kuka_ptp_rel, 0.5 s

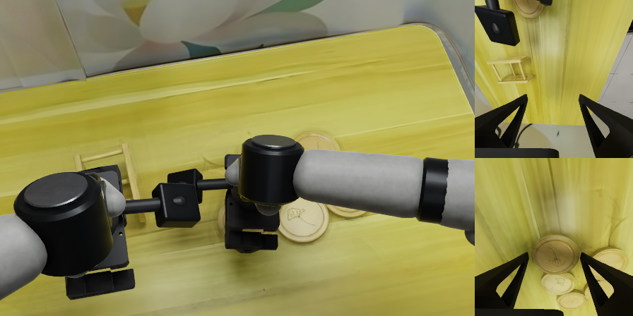R joints -36 18 -68 -97 -8 72 -45, 389 16 25, 2 9 -100, 99 -16 0, 89. L joints -55 73 -74 -140 -8 58 -57, 317 194 173, 4 3 -100, -100 -2 -4, 89. Camera 30 92 868, 47 -8 -88, -17 -98 0

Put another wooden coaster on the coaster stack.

R: PTP_REL {A1 0.05, A2 10.68, A3 4.61, A4 -8.42, A5 3.05, A6 2.09, A7 0.25}
R: GRIP(90.0)
